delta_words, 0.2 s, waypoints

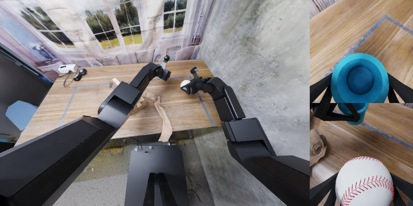R 209 440 392, -48 67 57, 77 0 64, 72. L 77 451 512, 48 69 54, 75 0 -66, 74. Base. Camera 589, 0 86 50, 100 0 0

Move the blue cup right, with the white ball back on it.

R close 22 L right 12 down 24 away 5 tipaway 0 close 24 B500500500
